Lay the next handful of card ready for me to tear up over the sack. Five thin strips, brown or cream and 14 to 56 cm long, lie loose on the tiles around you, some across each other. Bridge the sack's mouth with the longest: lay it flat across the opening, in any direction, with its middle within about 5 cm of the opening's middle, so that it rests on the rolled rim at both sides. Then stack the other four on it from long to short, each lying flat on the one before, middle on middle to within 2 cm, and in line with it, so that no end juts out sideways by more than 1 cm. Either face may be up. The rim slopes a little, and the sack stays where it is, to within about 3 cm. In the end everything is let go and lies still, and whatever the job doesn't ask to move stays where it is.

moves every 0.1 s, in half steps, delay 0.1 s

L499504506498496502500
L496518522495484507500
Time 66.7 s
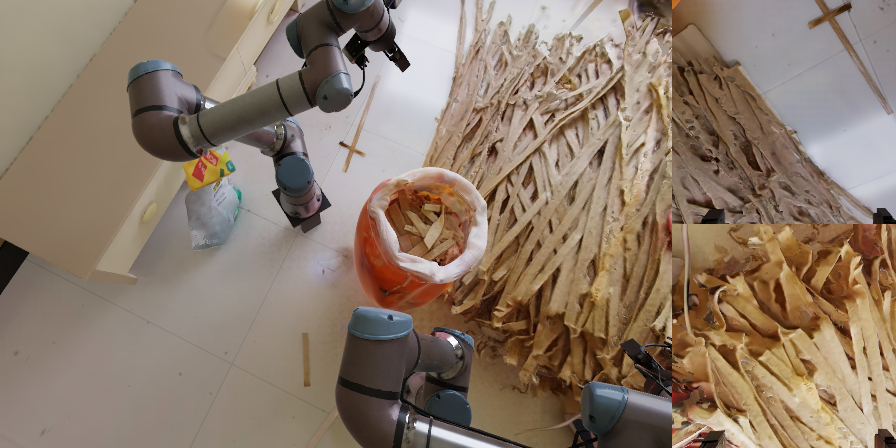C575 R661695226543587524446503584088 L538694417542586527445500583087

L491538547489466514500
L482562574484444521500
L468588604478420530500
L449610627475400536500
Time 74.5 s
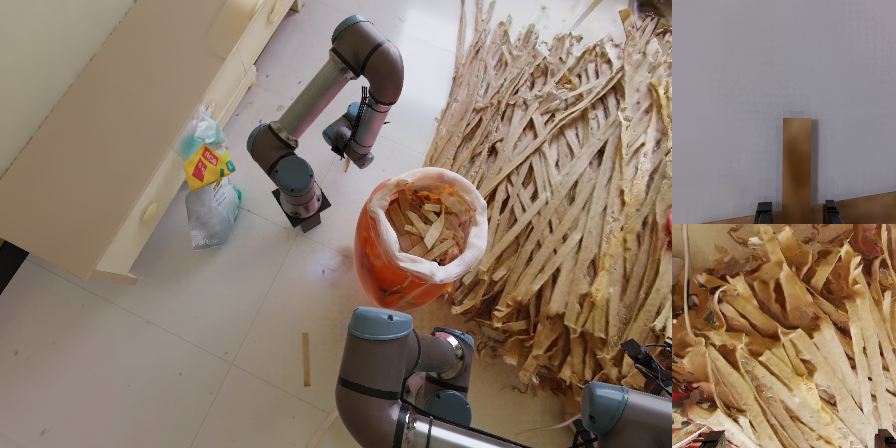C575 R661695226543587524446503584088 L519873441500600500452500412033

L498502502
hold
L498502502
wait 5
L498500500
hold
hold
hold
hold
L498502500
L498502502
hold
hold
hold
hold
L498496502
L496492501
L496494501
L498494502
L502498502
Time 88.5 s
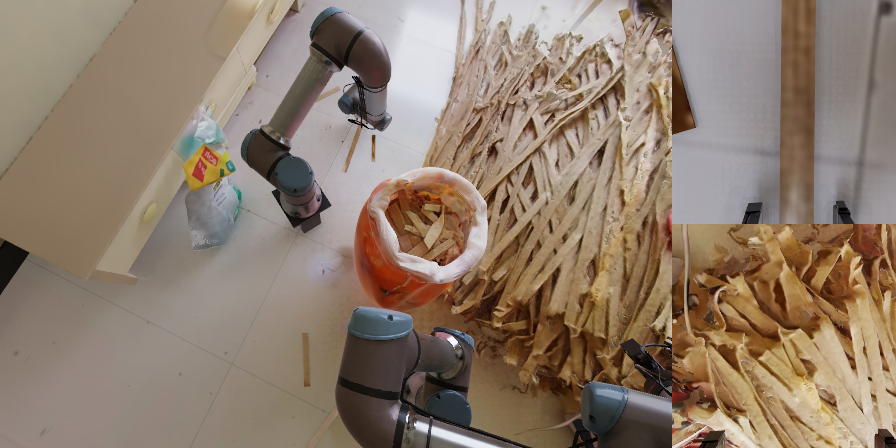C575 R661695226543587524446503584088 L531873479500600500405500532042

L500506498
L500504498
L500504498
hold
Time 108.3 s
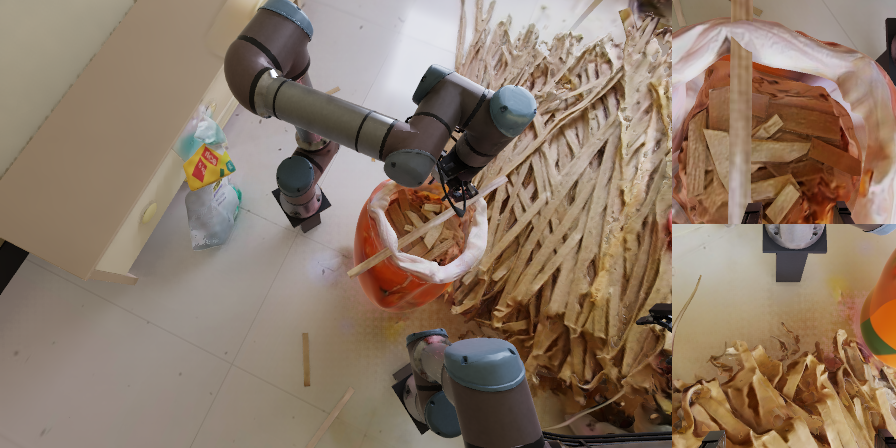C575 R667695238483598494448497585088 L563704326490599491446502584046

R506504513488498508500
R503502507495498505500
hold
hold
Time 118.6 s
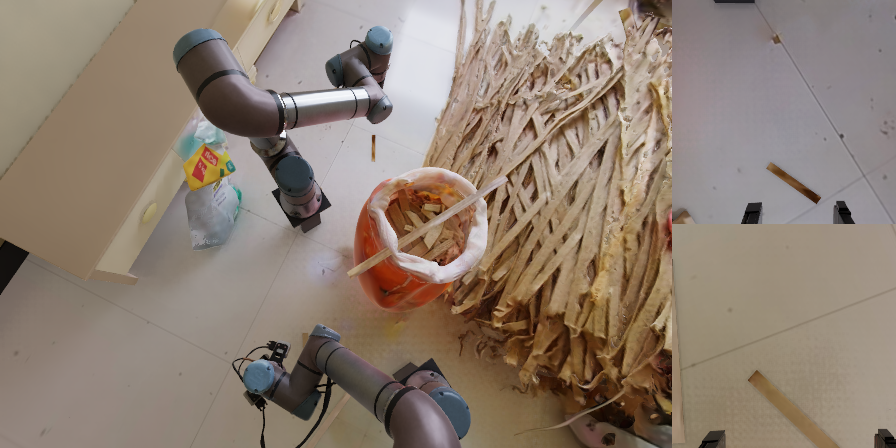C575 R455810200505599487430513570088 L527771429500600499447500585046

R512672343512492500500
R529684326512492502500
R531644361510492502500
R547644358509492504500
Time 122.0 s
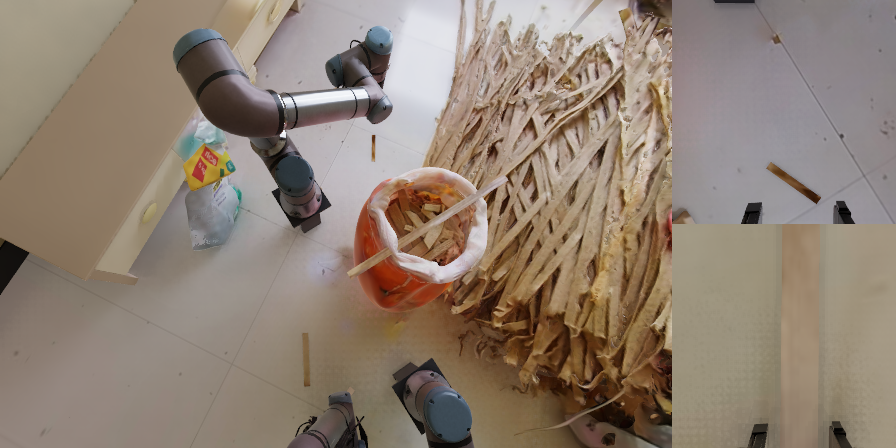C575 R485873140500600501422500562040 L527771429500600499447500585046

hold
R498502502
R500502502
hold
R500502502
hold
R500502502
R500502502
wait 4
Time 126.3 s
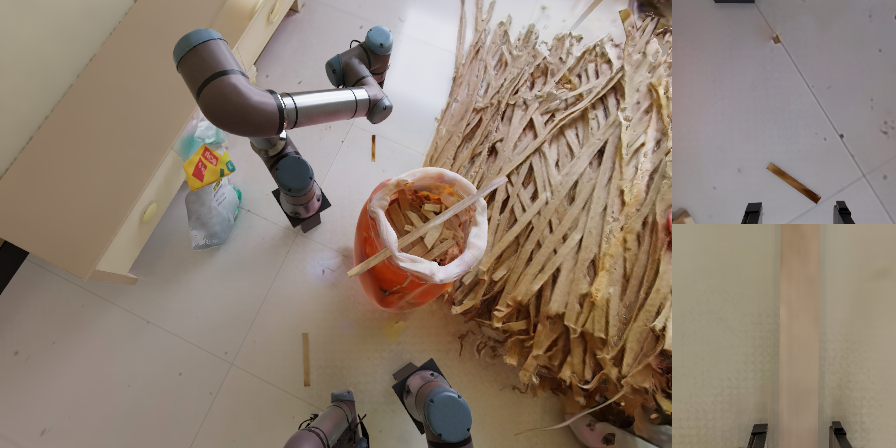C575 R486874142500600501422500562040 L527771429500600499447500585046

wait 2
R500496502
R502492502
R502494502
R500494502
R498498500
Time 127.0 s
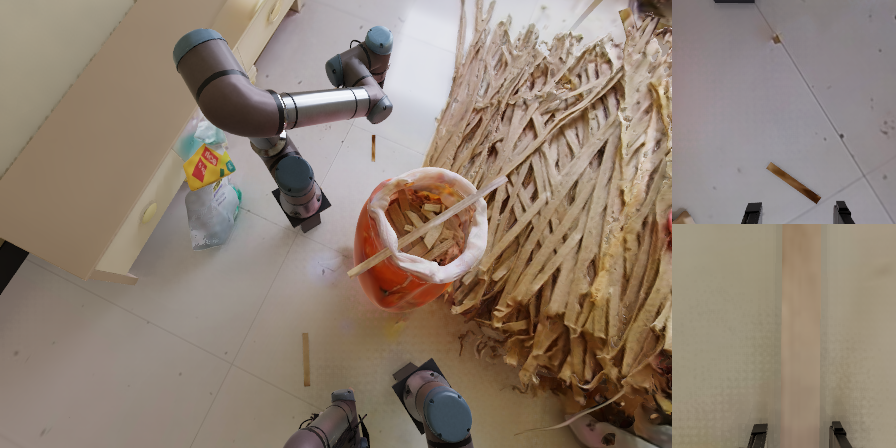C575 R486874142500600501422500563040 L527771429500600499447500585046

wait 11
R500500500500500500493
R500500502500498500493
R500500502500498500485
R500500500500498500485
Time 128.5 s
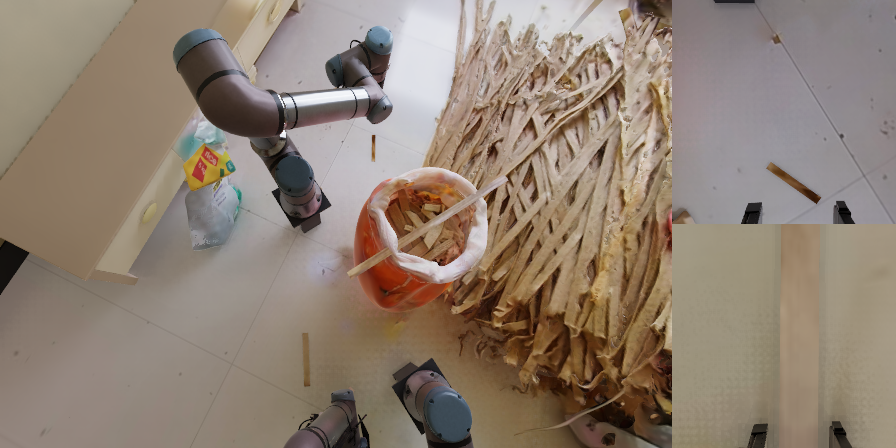C575 R486874142500600501422500562037 L527771429500600499447500585046

R500500500500500500485
R500500500500500500486
R500500500500500500475
R500500500500500500475
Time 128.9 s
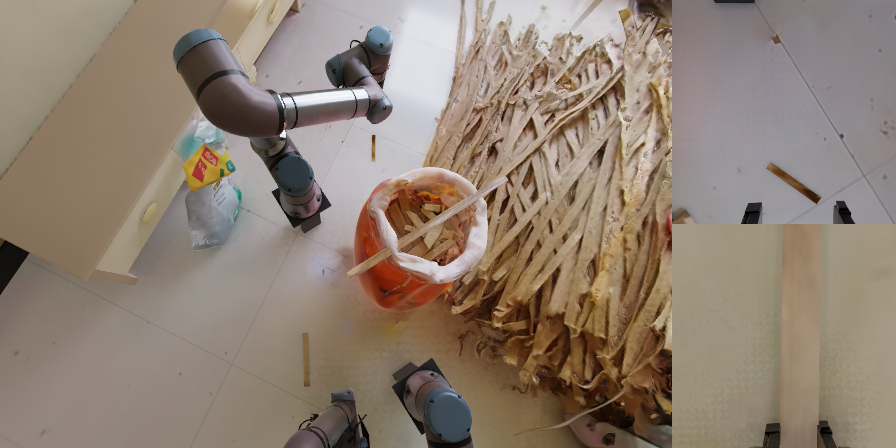C575 R486874142500600501422500562024 L527771429500600499447500585046

R500500500500500500477
R500500500500500500477
R500500500500500500477
hold
R496480499
R494460499
R488424508
R484394519
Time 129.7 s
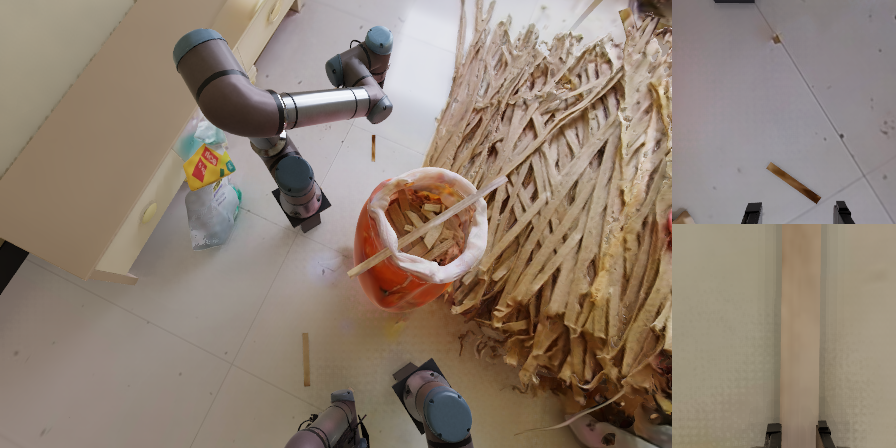C575 R486872142500600501422500562023 L527771429500600499447500585046

R478366539500504500490
R475346556
R472336574500508500490
R480372561500508500490
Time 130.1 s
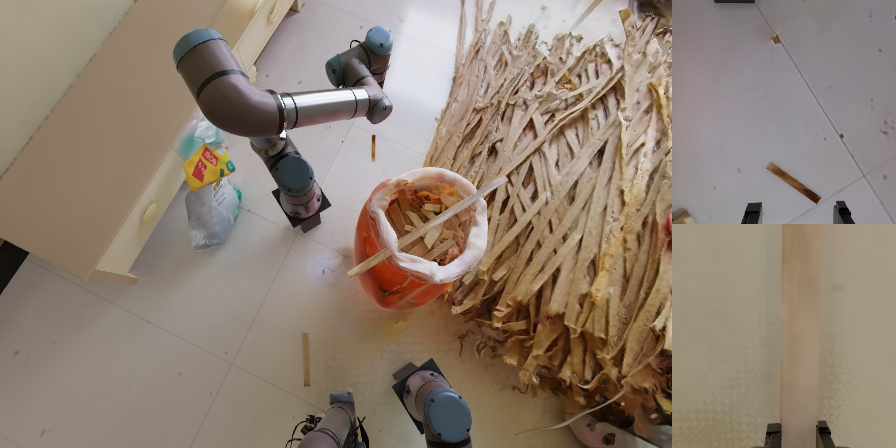C575 R483857146500600501422500563023 L527771429500600499447500585046

R481370570500510500490
R481368576500512500490
R479356588500512500490
R479346598500514500490
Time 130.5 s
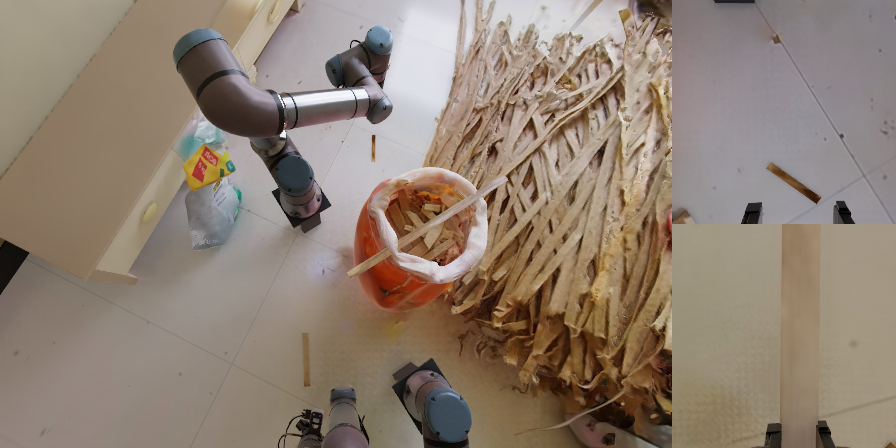C575 R480841154500600501425500566023 L527771429500600499447500585046

R485380577500510500490
R489376581500512500490
R492374586500512500490
R491360598500512500490
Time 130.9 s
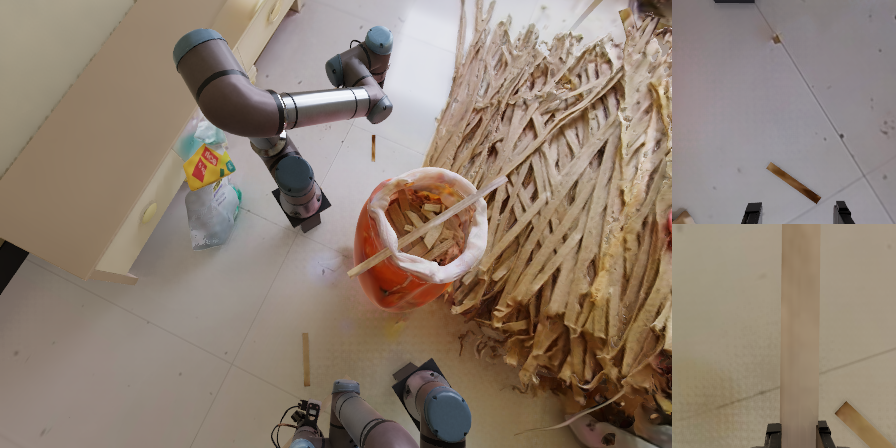C575 R478824165500600501428500569023 L527771429500600499447500585046

R496350607500514500490
R496382585500510500490
R500378587500512502490
R501376592500512502490
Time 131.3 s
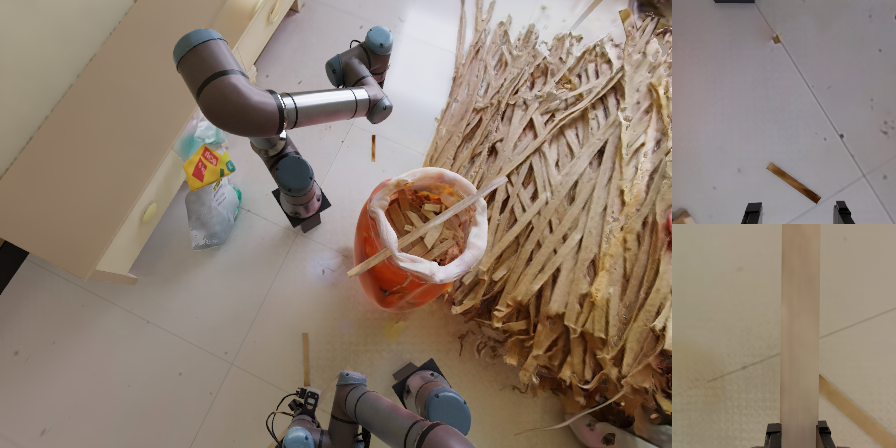C575 R477808176500600501432500573023 L527771429500600499447500585046

R503362602500514502490
R507352611500514500490
R508384587500510500490
R509380589500510500490
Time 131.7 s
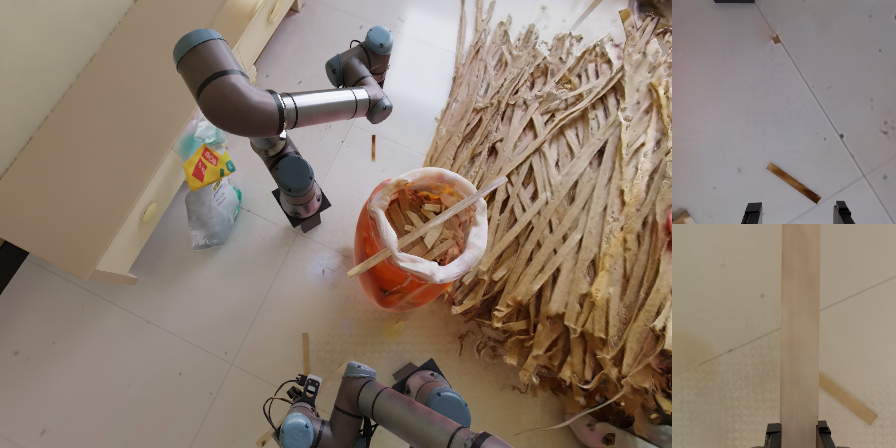C575 R477792188500600501435499576023 L527771429500600499447500585046

R513376592500512500490
R515364603500512500490
R519352612500514500490
R518384587500512500490
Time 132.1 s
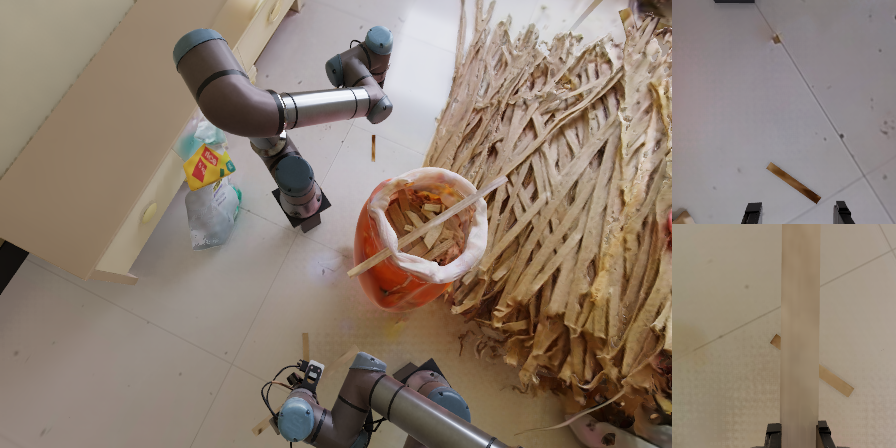C575 R478778199500600501439500579023 L527771429500600499447500585046

R522382590500512500490
R525378592500512500490
R527366603500512500490
R532356612500514500490
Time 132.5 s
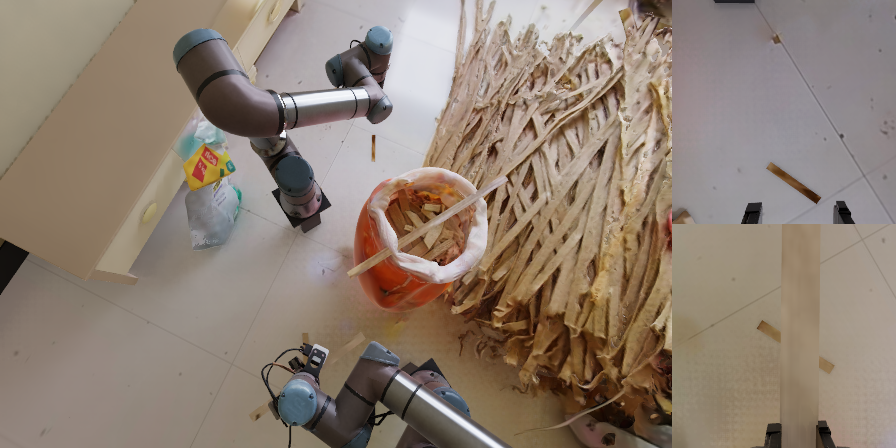C575 R480763210500600501443500582023 L527771429500600499447500585046

R526386586500510500490
R530384589500512502490
R533380592500512502490
R537368603500514502490
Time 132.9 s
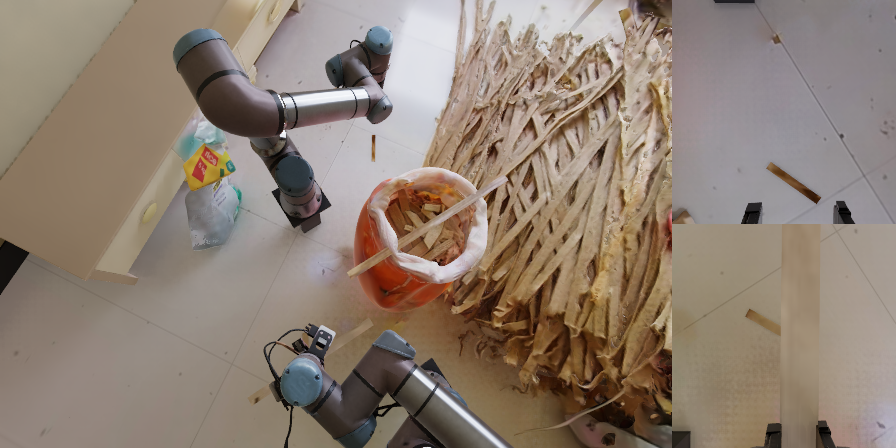C575 R483749221500600501447500585023 L527771429500600499447500585046

R542356610500514500490
R534388586500510500490
R538384589500510500490
R542382591500512500490
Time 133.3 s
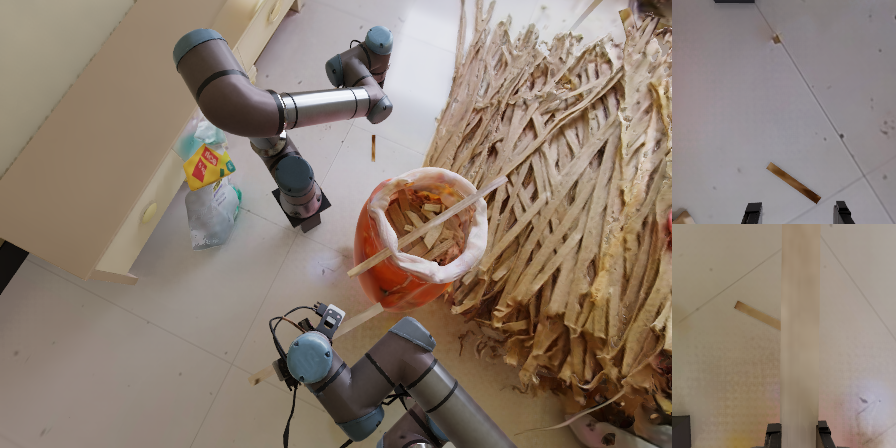C575 R488732234500600500452500588023 L527771429500600499447500585046

R548370601500512500490
R552362610500514500490
R543392586500512500490
R544388588500512500490
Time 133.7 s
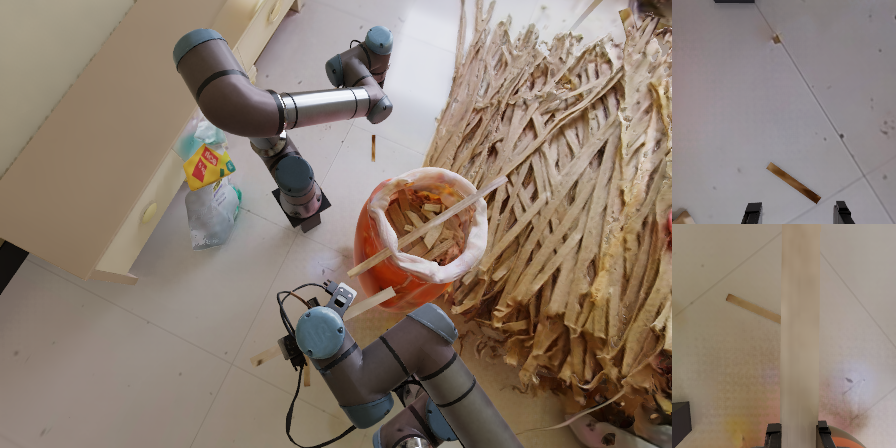C575 R493717246500600501456499590023 L527771429500600499447500585046

R545394582500510500490
R547392584500510500490
R536416566500508500490
R526442546
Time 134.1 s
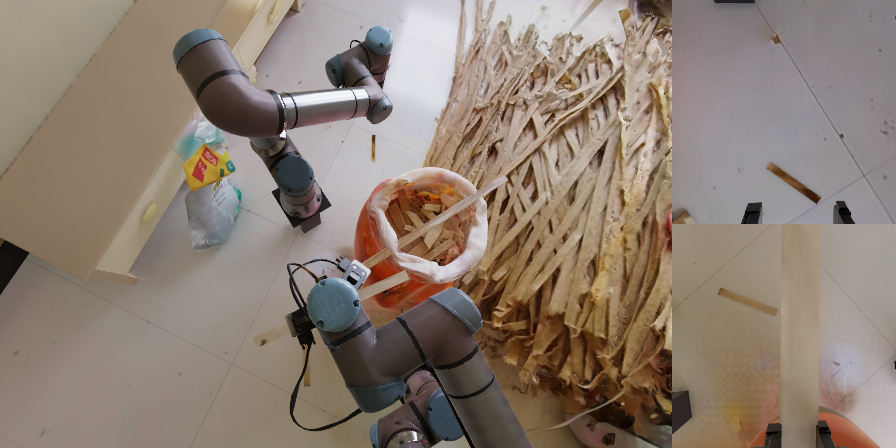C575 R498704256500600501460499592023 L527771429500600499447500585046

R516468525
R508484514
R505494507
R501498504
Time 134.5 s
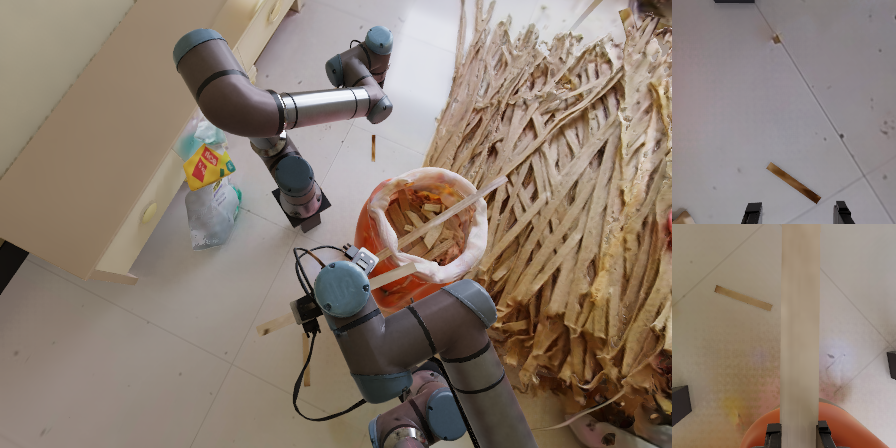C575 R501699260500600501462499592023 L527771429500600499447500585046

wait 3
R506502511
R520510536498498500490
R545522576496494501490
R575538618493490503490
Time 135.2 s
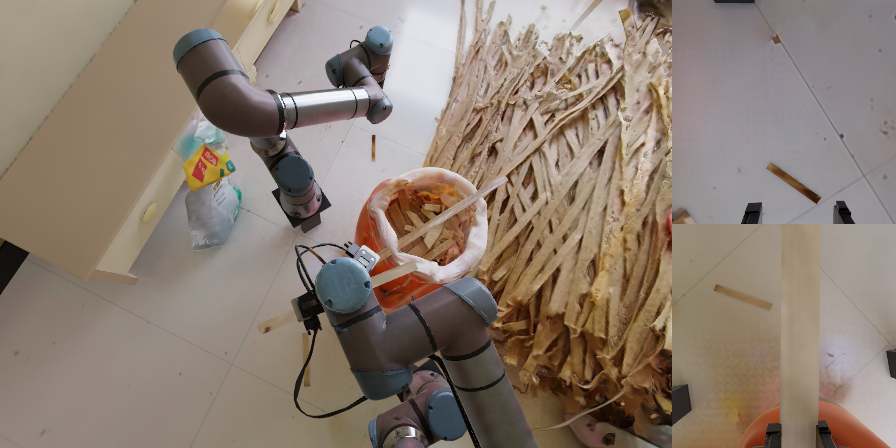C575 R502699262500600500462500592023 L527771429500600499447500585046

R612552658491488504490
R652566686491486506490
R630554649493488507490
R658562654492486509490
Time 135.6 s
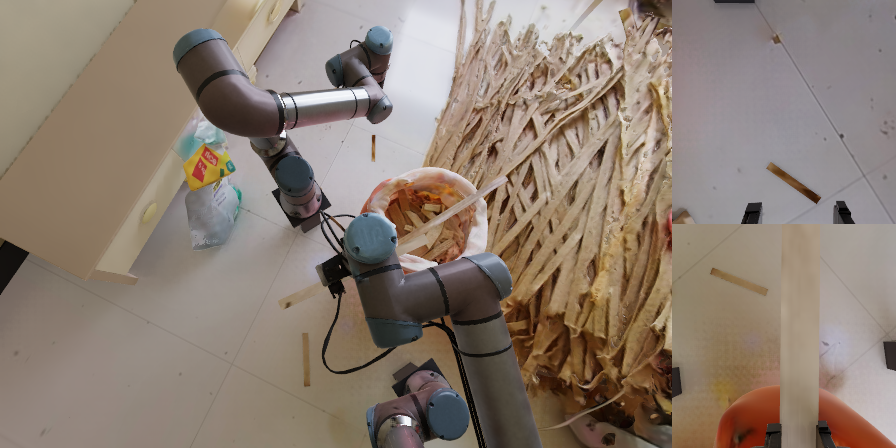C575 R513705278499600497458502590023 L527771429500600499447500585046

R685570651492486509490
R652556619495488507490
R679562618496488509490
R693564608496488511490
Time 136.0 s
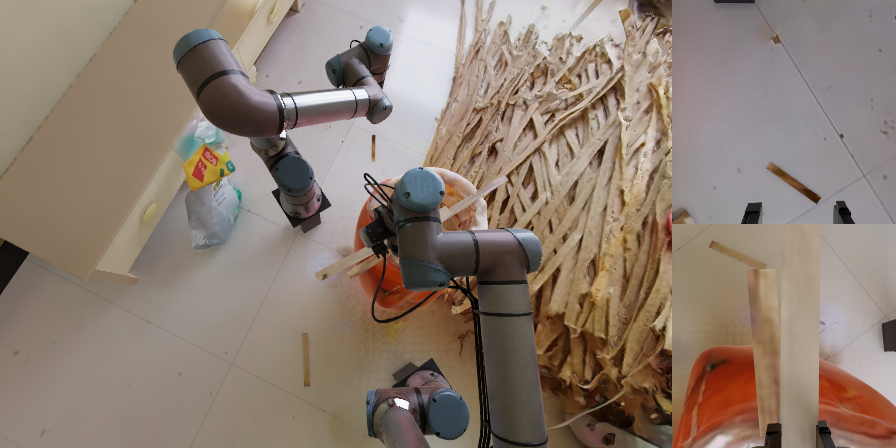C575 R533712296496600493452504588023 L527771429500600499447500585046

R703568600498488512490
R694564584498488512490
R655550560500492510490
R605534536501494506490
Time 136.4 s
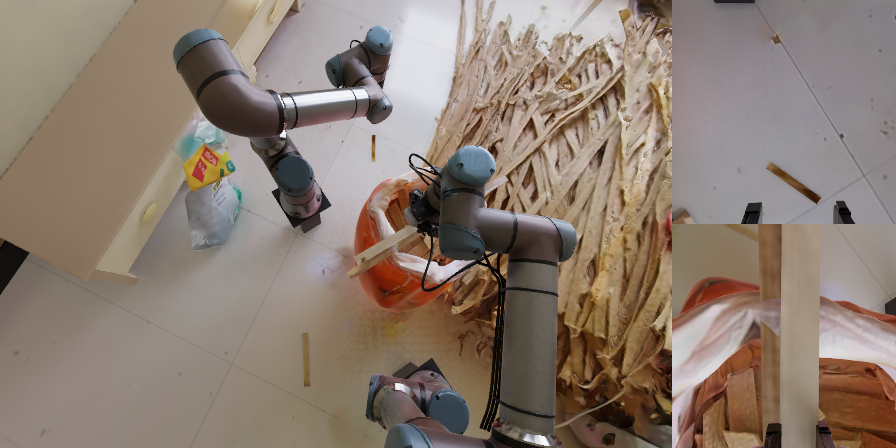C575 R555720308492599492448503585023 L527771429500600499447500585046

R563520520
R533512510
R515508505
R508504502
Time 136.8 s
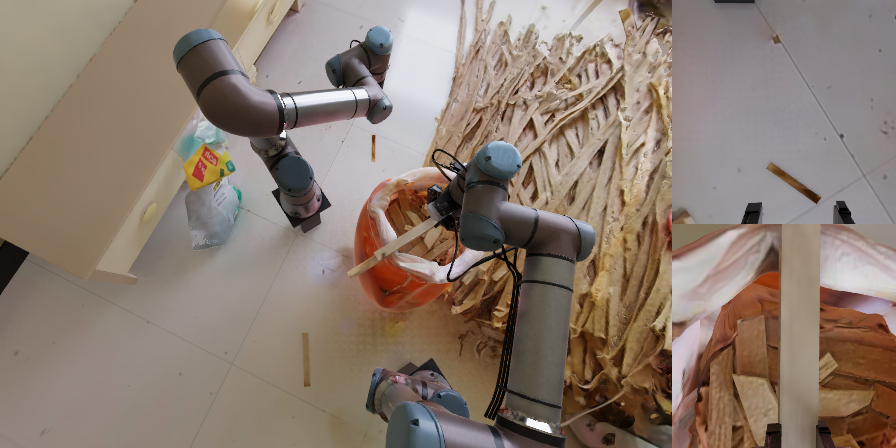C575 R565723312490599492446501584023 L527771429500600499447500585046

hold
hold
hold
hold
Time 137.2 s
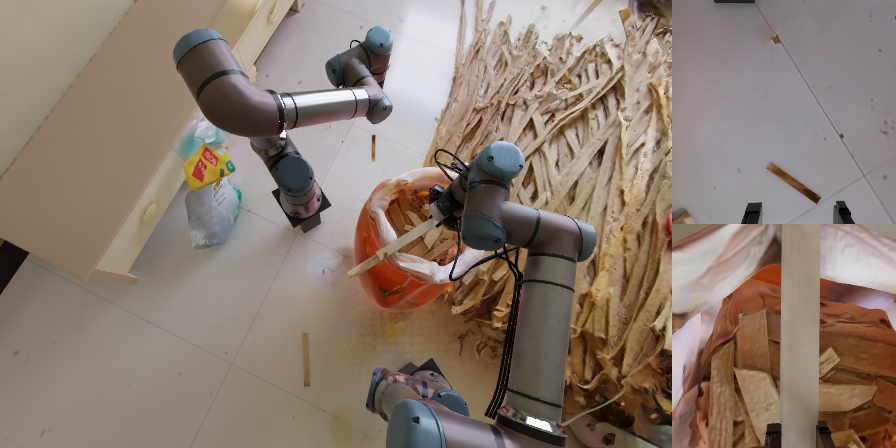C575 R566723312490599492446501584023 L527771429500600499447500585046

R496500499
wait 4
R498502500
R498504500
R498506498
R500506498
R500508498
R500506500
R500506500
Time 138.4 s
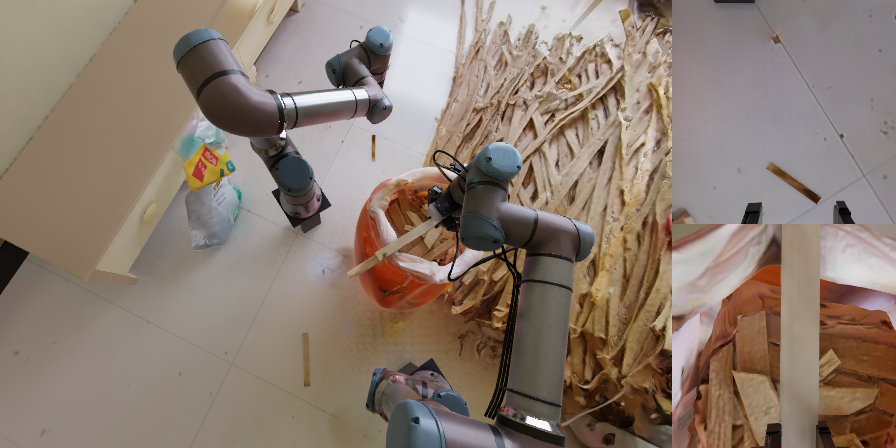C575 R566724312490599492446501584023 L527771429500600499447500585046

R500506500
R500506498
R500506498
R500506498
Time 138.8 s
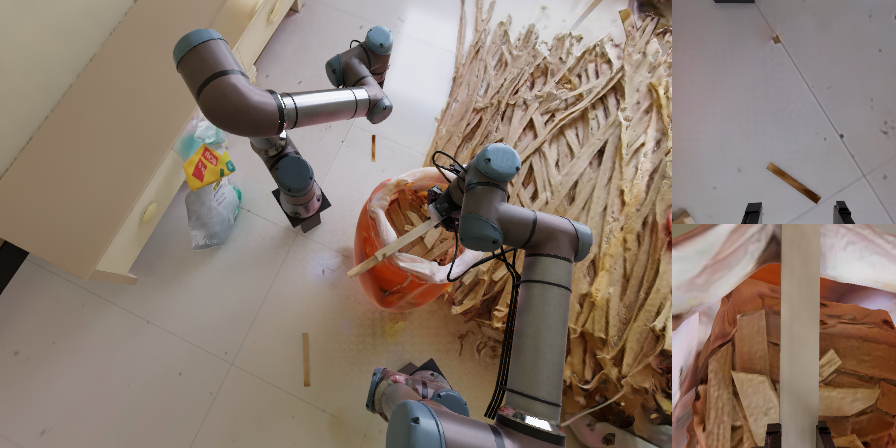C575 R566725312490599492446501584023 L527771429500600499447500585046

R500506498
R502504500
R502504500
R502504500
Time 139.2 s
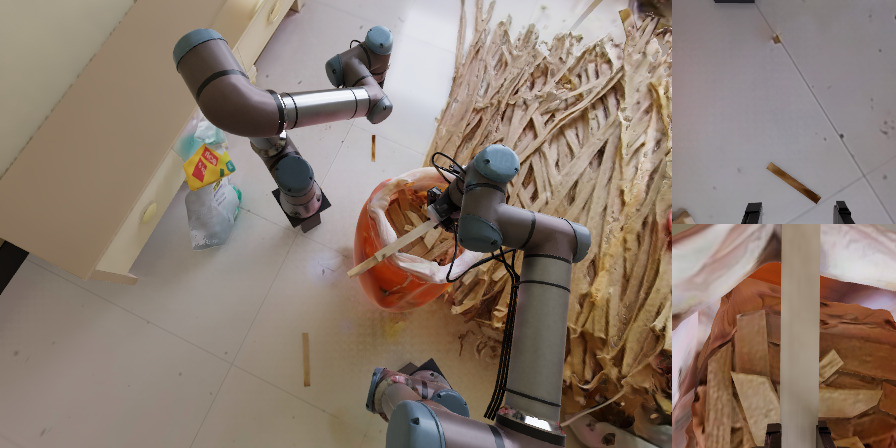C575 R566726311490599492446501584023 L527771429500600499447500585046

hold
hold
hold
hold
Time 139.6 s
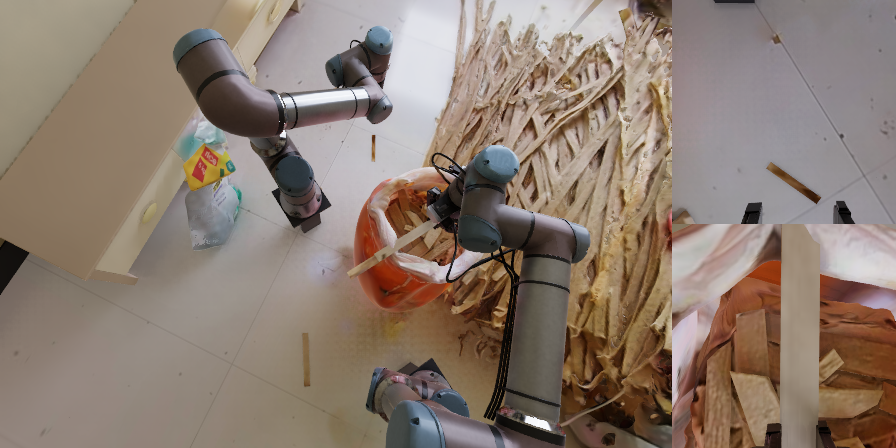C575 R566727311490599492446501584023 L527771429500600499447500585046

R500498500500500500523
R500498500500500500523
R500498500500500500523
R500498500500500500523
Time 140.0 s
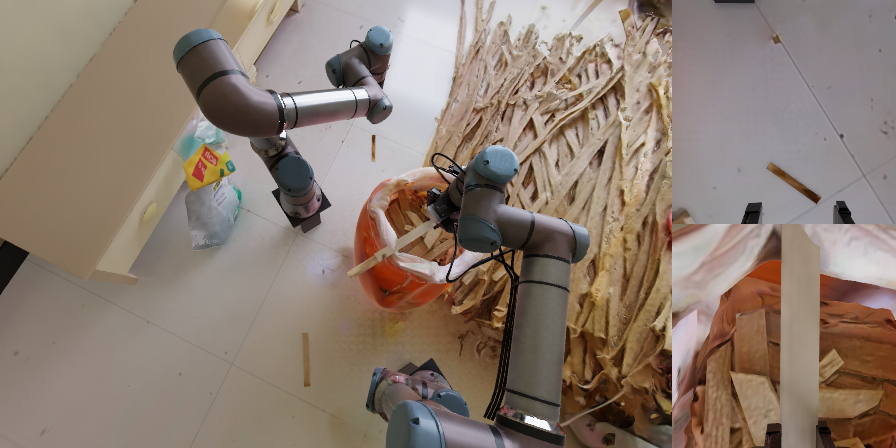C575 R566727311490599492446501584023 L527771429500600499447500585046

R502486500500500500515
R504474501
R483444503
R463418503
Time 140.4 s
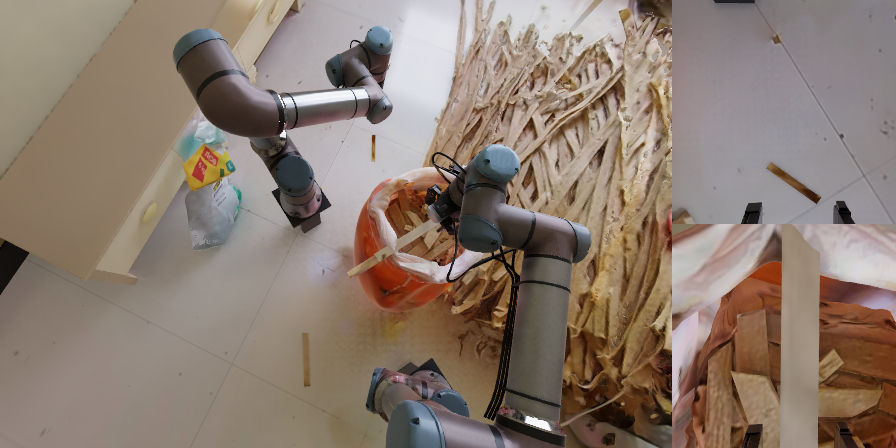C575 R566725311490599492446501584046 L527771429500600499447500585046

R438400504500490500500
R420390505502480500500
R434414504502482500500
R451440503502484500500
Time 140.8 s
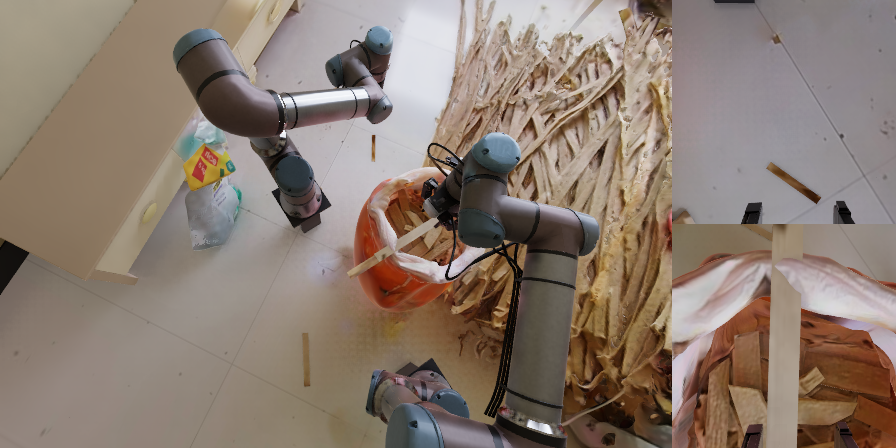C575 R560714312490599492443501582046 L527771429500600499447500585046

R471466501500490500500
R485484501
R492494500
hold
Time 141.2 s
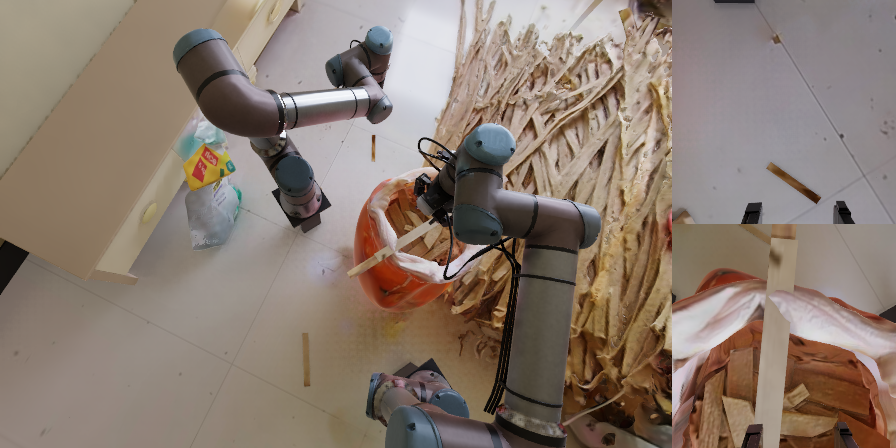C575 R555709312490599492439501580046 L527771429500600499447500585046

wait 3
R490504500
R457510500500498498500
R409518495501494496500
R350532486501490494500
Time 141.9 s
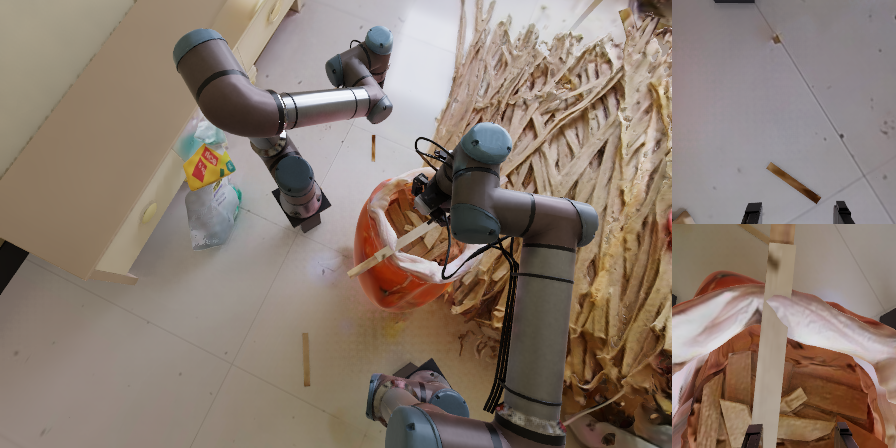C575 R553709312491599492439501579046 L527771429500600499447500585046

R290544470502486492500
R238556446504482491500
R284546449503486493500
R257552421505484493500
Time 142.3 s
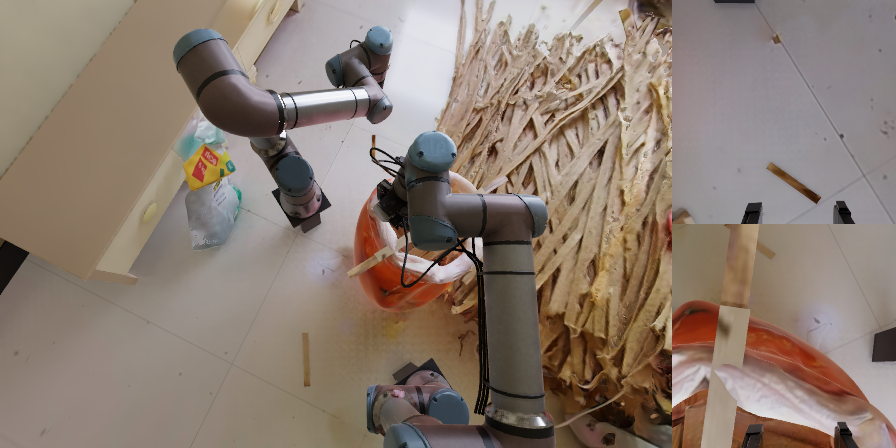C575 R535712310494599492435502576046 L527771429500600499447500585046

R236558389505482493500
R286546404505484495500
R262554369505482495500
R328540396505486497500
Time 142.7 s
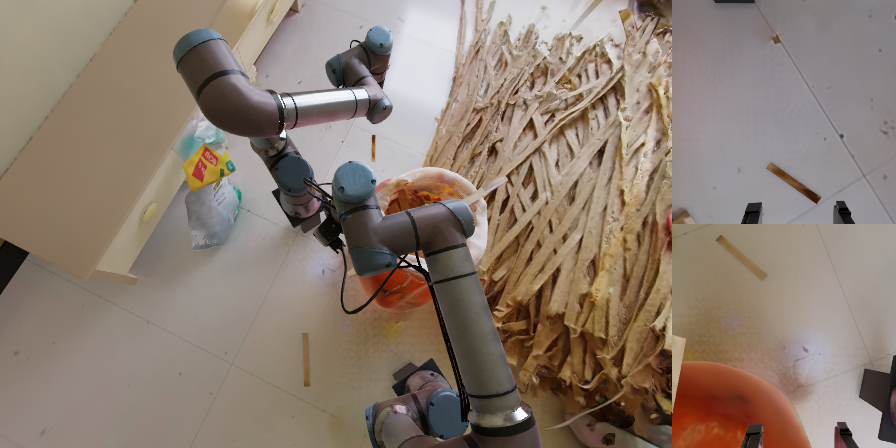C575 R501719299498600494429503571046 L527771429500600499447500585046

R303548360505484497500
R289552323507484497500
R329544351507486497500
R324548322506486499500
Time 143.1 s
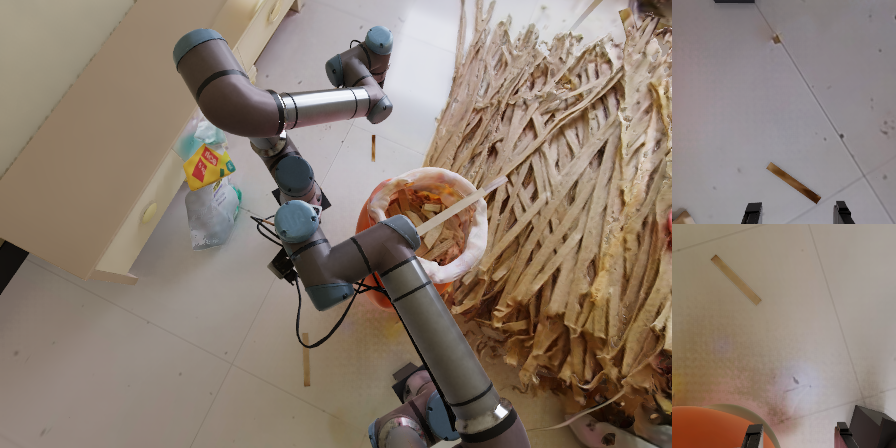C575 R477725283499600496425502566046 L527771429500600499447500585046

R337548310506486499500
R376538348504488499500
R385536344504488501500
R407532358504490501500
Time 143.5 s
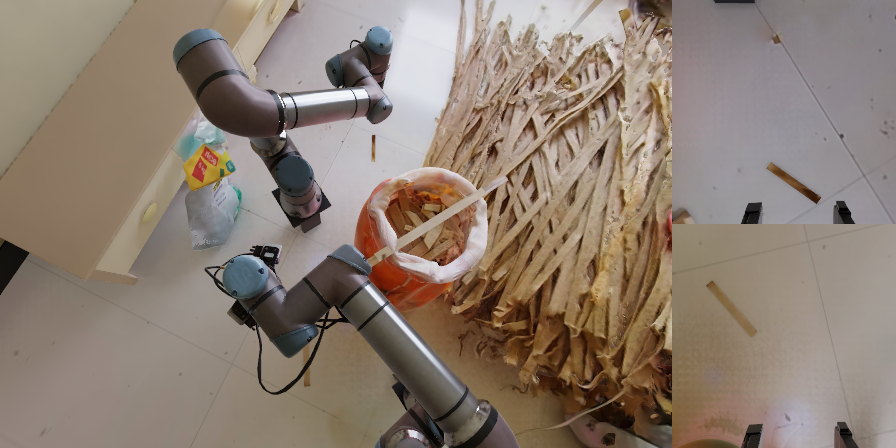C575 R460729265500600498422501562046 L527771429500600499447500585046

R427526382504492501500
R451520415502494500500
R471512448
R485508473
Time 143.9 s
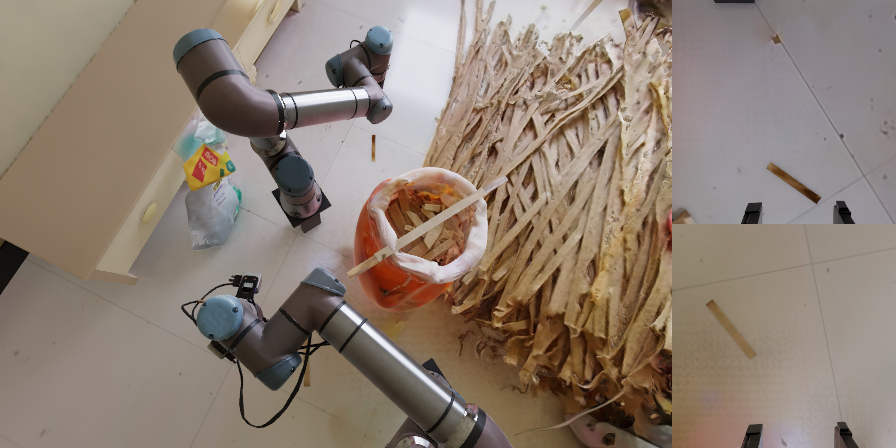C575 R448733248500600500419500559046 L527771429500600499447500585046

R492504486
R497504493
hold
hold
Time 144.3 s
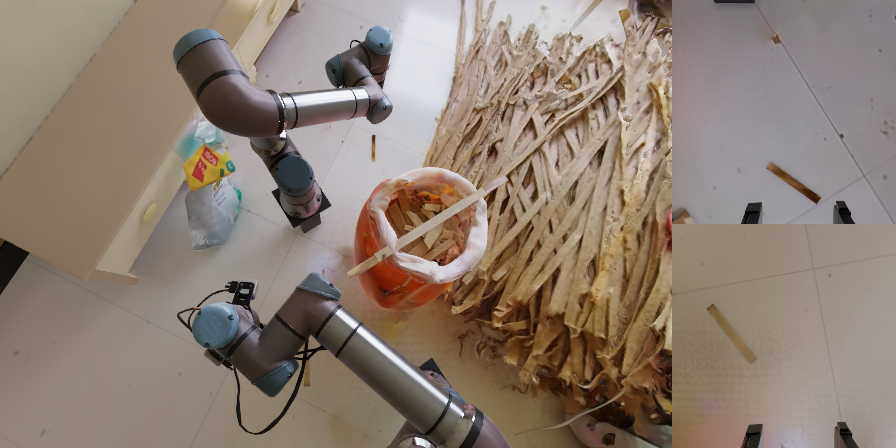C575 R447734245500600500419500558046 L527771429500600499447500585046

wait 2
L503504507
L507510526
L514522554
L521538592
L524560629
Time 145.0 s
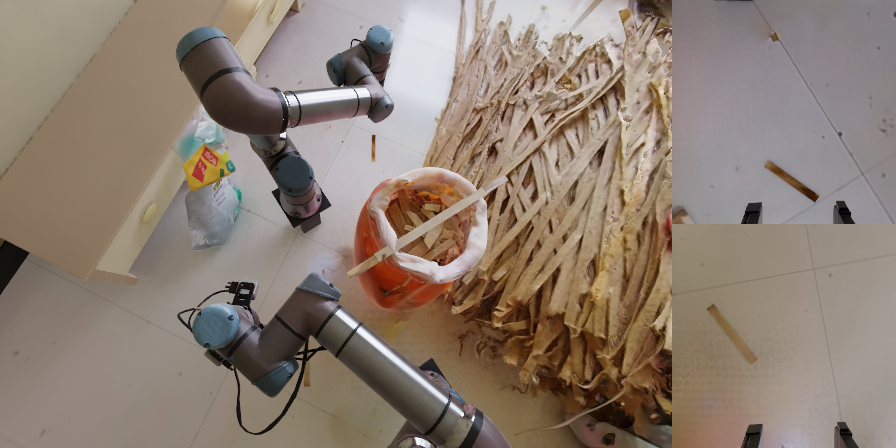C575 R447734245500600500419500558046 L528773431500600499447500585046

L519586669500502500500
L506616703
L484650731
L479626683
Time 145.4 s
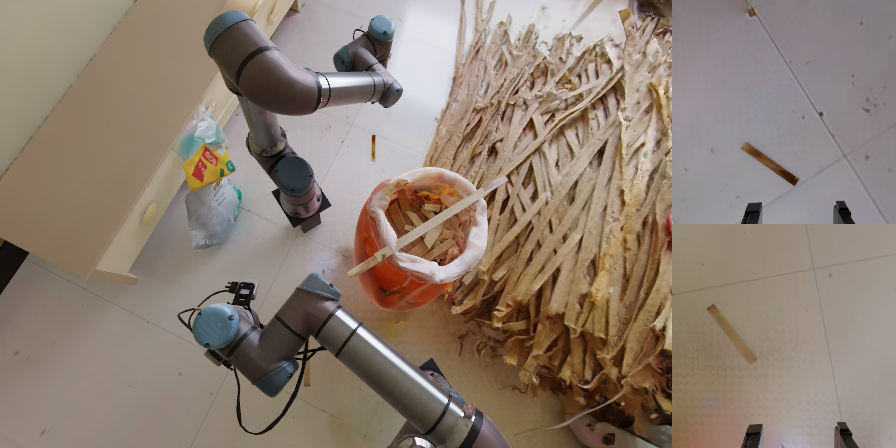C575 R447734245500600500419500558046 L531782450500600499447500585046

L457654695
L427684702502502500500
L435652661
L406686671
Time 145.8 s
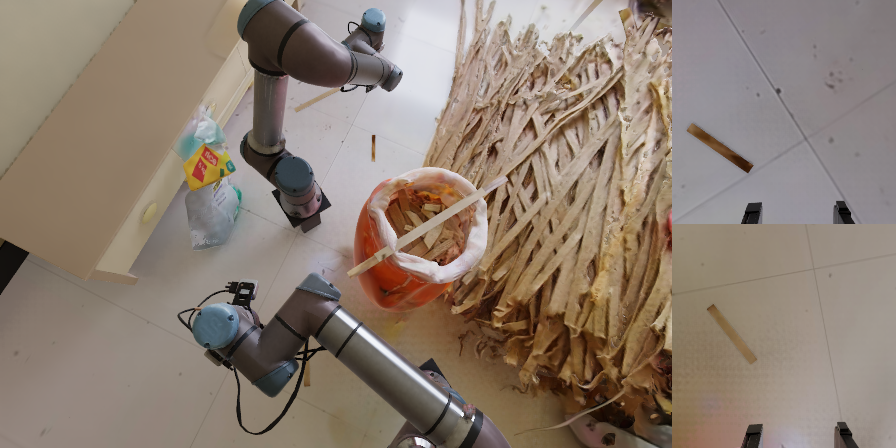C575 R447734245500600500419500558046 L527800474500600500447500585046

L424642622
L393678632
L364710635
L384676606
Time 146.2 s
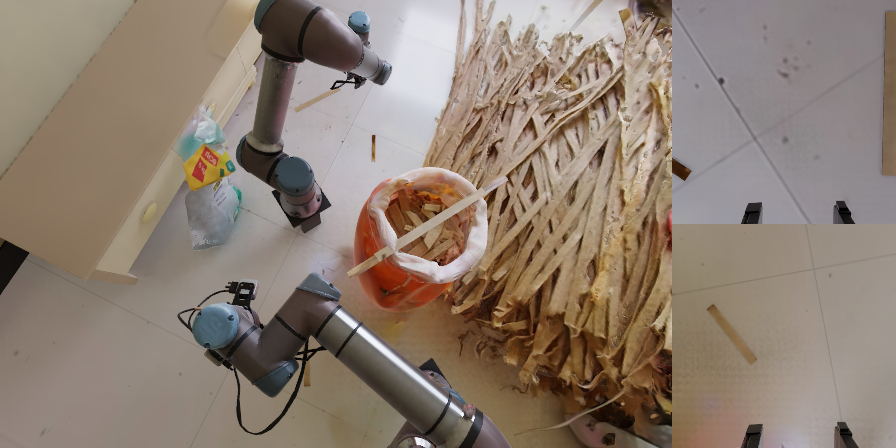C575 R447734245500600500419500558046 L516819491500600500448500585046

L358702603500502500500
L345712586
L374670563
L364676551
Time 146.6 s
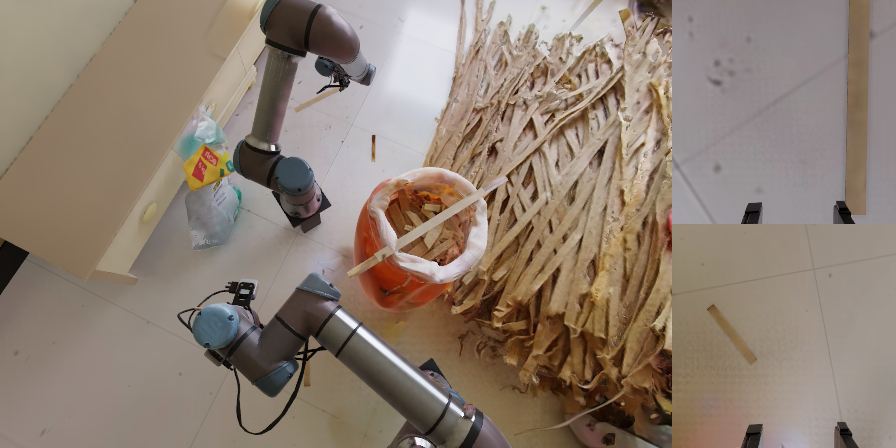C575 R447734245500600500419500558046 L500843505500600500448500586046

L369668538
L377656527
L399628517
L431588509
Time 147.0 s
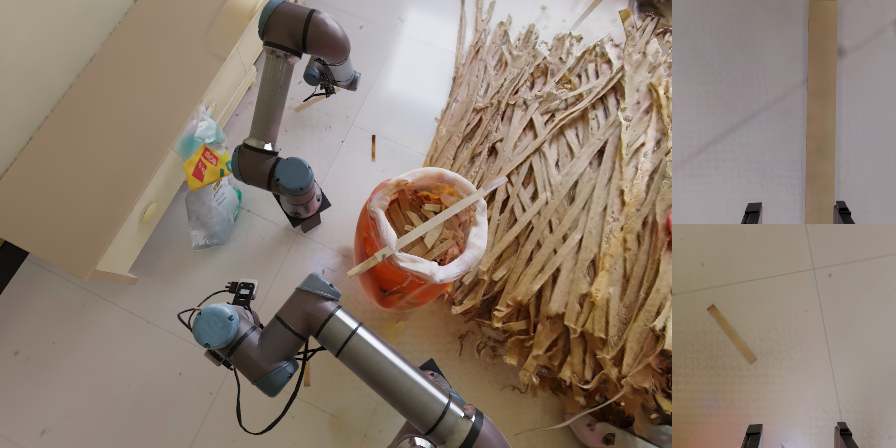C575 R447734245500600500419500558046 L485863510500600500449500586046

L459554502
L478528500
L488514500
L494508499
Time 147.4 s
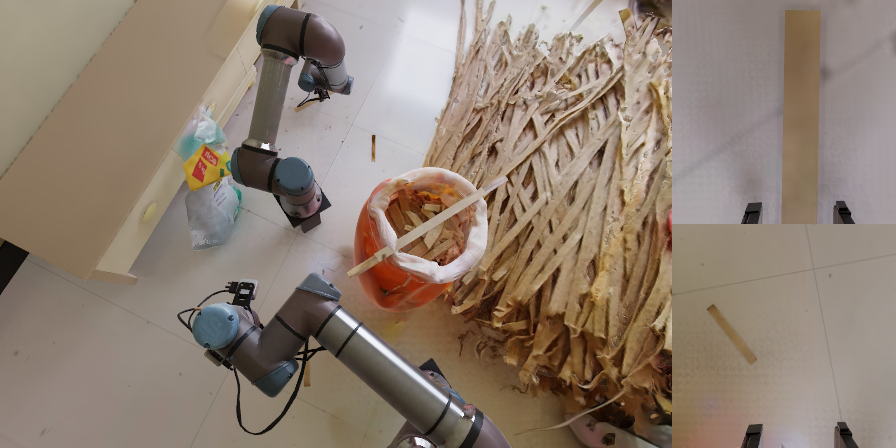C575 R447734245500600500419500558046 L478871511500600500449500586046

L496504499
L498504500
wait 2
L498504500500500500493
L496506499500500500493
L496506499500502500493
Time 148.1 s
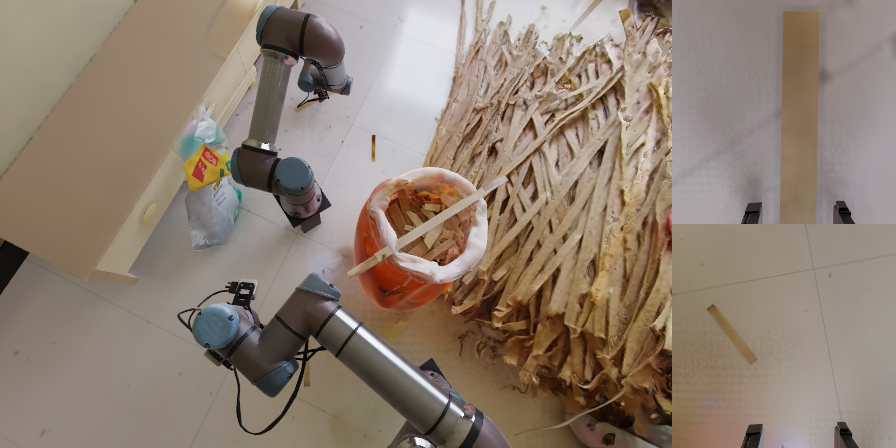C575 R447734245500600500419500558046 L478872511500600500449500586046

L496506499
L496508497500502500491
L496508497500500500493
L496508497500500500493
